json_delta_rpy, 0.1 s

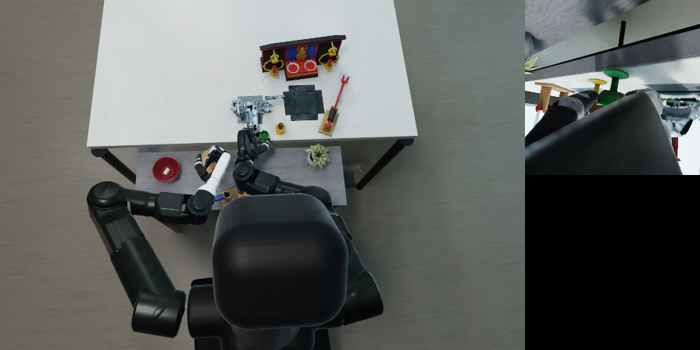R 542 -51 29, 57 -60 -56, 66 74 -13, 30, tips -31 59 207, -23 105 201, -28 70 135, -50 80 129, -71 91 124. L 448 136 141, 82 30 -49, 29 -95 -11, 34, tips 11 56 214, 6 110 210, 19 64 148, 41 72 143, 64 83 142. Camera 33 -11 1188, 30 -2 -95, -6 -100 0

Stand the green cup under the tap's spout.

{"right": {"position": {"x": 2.1, "y": 3.6, "z": -0.2}, "rotation": {"roll": 0.6, "pitch": 0.0, "yaw": 0.0}, "grip": 0.00}, "left": {"position": {"x": -1.1, "y": 11.1, "z": 8.4}, "rotation": {"roll": 0.0, "pitch": 0.2, "yaw": -0.1}, "grip": 0.39}}
